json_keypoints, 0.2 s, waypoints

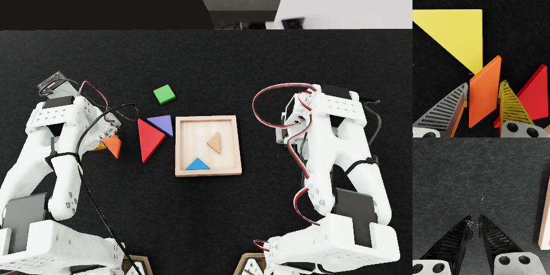R 206 -152 56, 5 0 -100, 4 100 1, 0. L 224 151 41, 16 3 -99, 67 -74 8, 23. Camera 31 -8 455, 43 -3 -90, -1 -100 2
{"right": {"points": [199.7, -152.5, 175.9, 205.7, -162.1, 56.0, 206.5, -142.1, 56.1]}, "left": {"points": [205.3, 147.4, 159.1, 238.5, 135.2, 42.4, 209.3, 167.2, 38.9]}}

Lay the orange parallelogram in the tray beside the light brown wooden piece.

{"left": {"points": [226.4, 97.3, 164.5, 253.3, 84.7, 47.2, 236.9, 110.7, 44.7]}}
